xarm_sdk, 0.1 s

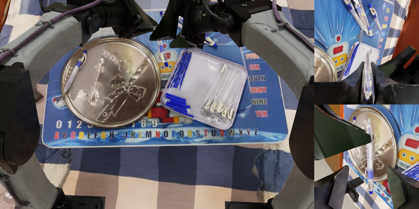R 407 12 135, 27 75 -60, 15 -65 -74, 66. L 451 47 124, 48 -64 -60, 18 -60 78, 10. Camera 53 8 733, 30 3 -95, 4 -100 -2
right.set_servo_cartesian([406.7, 12.3, 134.8, -128.9, -17.0, -6.6])
right.set_gripper_position(645)
left.set_servo_cartesian([451.5, 46.6, 124.3, 127.4, -9.8, 29.3])
left.set_gripper_position(101)

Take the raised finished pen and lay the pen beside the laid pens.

right.set_servo_cartesian([407.2, 18.4, 123.9, -129.5, -17.1, -7.1])
right.set_gripper_position(547)
left.set_servo_cartesian([451.3, 46.6, 121.2, 127.6, -9.5, 29.2])
left.set_gripper_position(0)
